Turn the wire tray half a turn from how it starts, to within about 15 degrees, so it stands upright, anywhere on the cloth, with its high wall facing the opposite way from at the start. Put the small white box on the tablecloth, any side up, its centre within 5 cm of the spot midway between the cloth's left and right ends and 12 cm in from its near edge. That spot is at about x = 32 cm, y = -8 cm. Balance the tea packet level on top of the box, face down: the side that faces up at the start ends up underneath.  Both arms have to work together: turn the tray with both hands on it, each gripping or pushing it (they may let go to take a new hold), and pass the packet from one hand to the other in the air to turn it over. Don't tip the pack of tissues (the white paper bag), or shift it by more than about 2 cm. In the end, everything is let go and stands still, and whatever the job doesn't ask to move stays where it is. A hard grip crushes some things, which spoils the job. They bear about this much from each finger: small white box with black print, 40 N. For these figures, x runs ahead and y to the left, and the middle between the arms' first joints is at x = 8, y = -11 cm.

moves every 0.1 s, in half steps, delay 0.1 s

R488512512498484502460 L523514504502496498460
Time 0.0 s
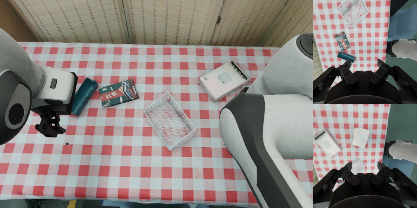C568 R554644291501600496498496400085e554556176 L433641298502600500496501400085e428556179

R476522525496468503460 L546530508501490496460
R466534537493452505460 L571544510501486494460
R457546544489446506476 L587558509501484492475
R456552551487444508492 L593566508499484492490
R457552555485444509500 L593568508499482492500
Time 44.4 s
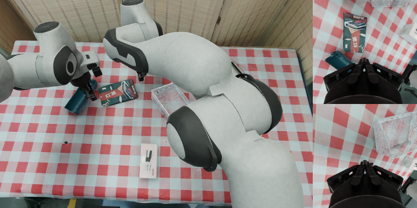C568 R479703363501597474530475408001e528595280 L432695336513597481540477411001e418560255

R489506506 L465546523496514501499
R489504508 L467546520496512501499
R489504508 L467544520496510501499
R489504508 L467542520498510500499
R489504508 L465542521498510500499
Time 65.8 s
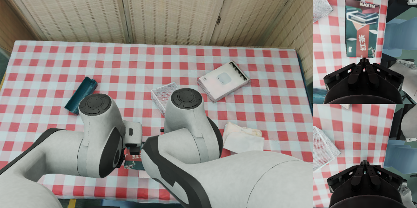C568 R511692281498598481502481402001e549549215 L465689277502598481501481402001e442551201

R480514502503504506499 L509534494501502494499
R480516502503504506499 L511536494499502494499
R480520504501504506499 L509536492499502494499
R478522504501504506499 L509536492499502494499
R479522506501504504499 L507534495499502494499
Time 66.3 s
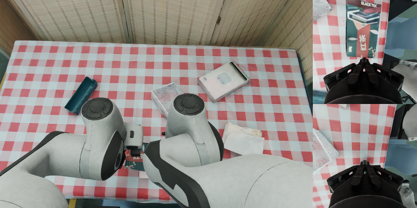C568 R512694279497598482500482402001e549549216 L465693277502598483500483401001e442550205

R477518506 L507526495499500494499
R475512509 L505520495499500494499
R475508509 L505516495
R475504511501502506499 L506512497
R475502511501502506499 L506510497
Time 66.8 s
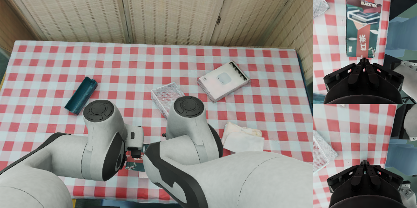C568 R512696279497598482500482402001e548549218 L466695276502598482500482402001e442550209

R475502511501502506499 L506510497
R475502511 L506510497
R475502511 L506510497
R475502511 L506510497
R475502511 L506510497
R475502511 L506510497
R475502511 L506510497
R475502511 L506510497
R471514509 L502522498
R467526510 L497534496
R467534510 L497542496
R469538508 L499546494
R471536507 L501542496497500494499
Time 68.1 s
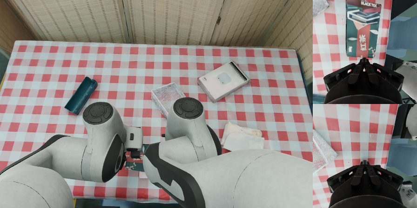C568 R512698279497598483499483402001e547549220 L465698276503599484500484401001e441550211

R473530509 L502536498
R482520511 L498526498
R492512514 L492518499
R511504514 L476510500
R527498515 L460504501
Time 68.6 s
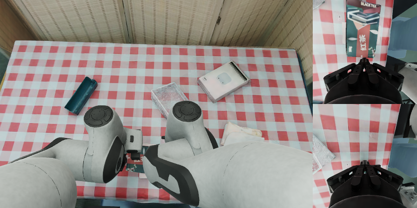C568 R512703279497598482499482402001e545550224 L465702276504598483500483402001e441549217

R532484519502502514540 L460504503490490492540
R536470520504502524540 L460504503481478485540
R534460518504504536540 L465504500472470481540
R531454517508504543531 L474504501467466475532
R528452511507504550518 L482508499465464474520
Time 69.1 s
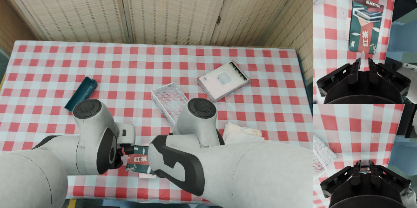C568 R514701281486597482500482402033e547550223 L461701277510597477508476403031e439549220

R521454506507504552505 L487512498464462472508
R515454505508504553500 L489514498464462472500
R511456506510504553500 L489514498466462472500
R506456509510504553500 L491512497466462472500
R504456509510506553500 L492510499466460470500
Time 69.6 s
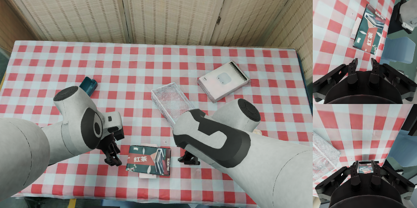C568 R517695282456589486502485401045e553549218 L460700278529588463525456414045e435550230

R504456511510506555500 L494510501466460470500
R505454515510506555500 L494508503466460470500
R506454521510508555500 L496510503466460472500
R505454528512508555500 L499510504466460472500
R504458534512508555500 L501510504466458472500
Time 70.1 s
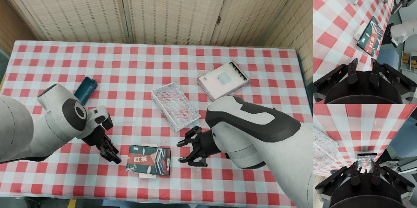C568 R516688281430570489504488401045e558549218 L459701279550575456535436431045e428553241

R505464538512508555500 L503508504466458472500
R507472539510508553500 L505508505467456474500
R509478541509508551500 L507508505467456474500
R510482543509508551500 L509508504467456474500
R510484545509510551500 L509506503467456474500
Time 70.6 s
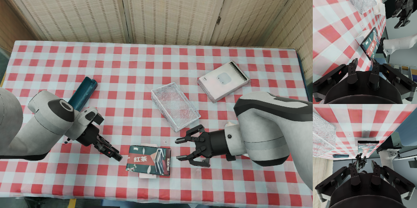C568 R513679282409540493504493400045e559550226 L460701280571557459539419457045e420558252

R513494540509508537500 L504506501476468478500
R515498540508508533500 L504504501476470480500
R515496538508508531500 L505502503478470482500
R513490538510508533500 L505500505478470482500
R515490538510510533500 L505500503478470482500
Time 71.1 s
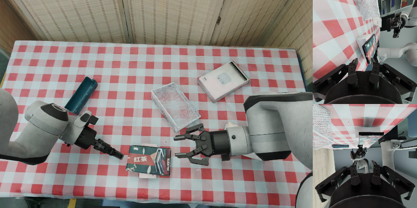C568 R512676284402521495504494400045e558554240 L462702280582545463537411474045e415563258

R515490538510510535500 L503500504478468480500
R515490538510512535500 L503500506478468480500
R517498536509510525500 L501500504485474484500
R518506533509508515500 L499500504490482488500
R516508530508506509500 L499498504494486491500
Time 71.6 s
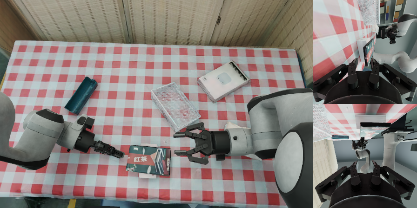C568 R511673285400503498502496400045e557559250 L462703280589534471533406490045e410566262

R516504530509506506500 L499496504497490492500
R513500528509508504500 L499496504499490494500
R515500528509508504500 L498496502499490494500
R514502522507506503500 L498496500499492494500
R511504514505504503500 L497498496499496496500
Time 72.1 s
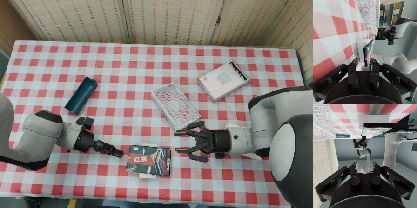C568 R512673288400501500500499400045e558561253 L462702281591532473531405492045e409567262

R505506507 L499500496
R500504502 L501502496
R498502498 L503500495
R496500499 L504500497
R498496498
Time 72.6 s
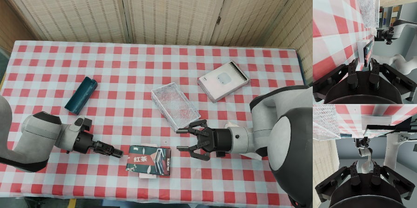C568 R513674289400499501499500400045e558562255 L462702281592531474530405494045e408568263

R498496500
hold
hold
hold
hold
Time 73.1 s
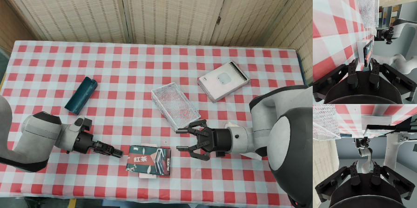C568 R513674289400499501499500400045e558562256 L462702281592531474530405492045e408568263

hold
hold
hold
hold
hold
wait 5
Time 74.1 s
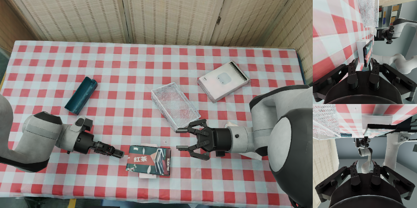C568 R513674289400499501499501400045e558562255 L463702281592530474530405492045e408568263

hold
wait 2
L524500498500508500500
L550500495500516500500
L572502485500518500500
L586502478500518500500
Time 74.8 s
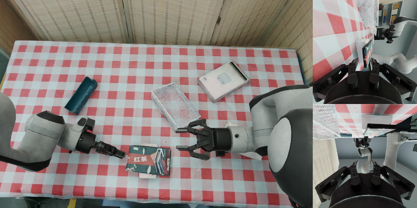C568 R513674289400499500500500400045e558562255 L466702280591531471529405491045e409568263

L562500483498512500460
L534498486496506501460
L509492494496502501460
L496484499496498501470
L494466501496498501485
